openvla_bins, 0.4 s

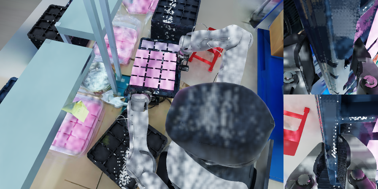R 290 -256 1245, 4 23 97, -98 -16 8, 12. L 72 -11 1137, 38 -26 89, 13 -94 -33, 34. Camera 1146, 0 -45 -89

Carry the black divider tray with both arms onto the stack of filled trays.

129 127 134 130 129 125 0 129 129 136 131 129 127 0
